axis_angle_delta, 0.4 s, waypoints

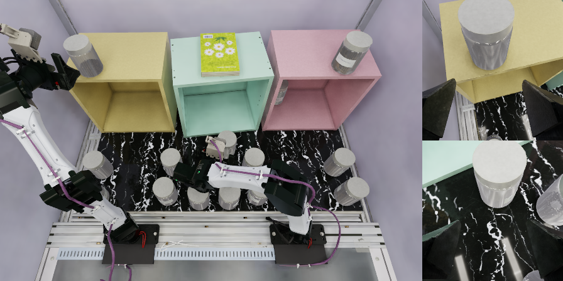R 264 -11 115, 86 -30 -41, -33 -94 0, 86. L 398 450 444, 93 -25 -28, -26 -97 -1, 86. Camera -144 4 974, 49 1 -87, 0 -100 -1

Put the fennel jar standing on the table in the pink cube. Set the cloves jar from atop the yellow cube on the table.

right position: 7.8 -3.7 -5.4; rotation: -0.92 0.39 0.05 1.3; gripper: 8.7
left position: 8.9 -1.9 -3.3; rotation: -0.34 0.80 0.49 1.4; gripper: 8.7
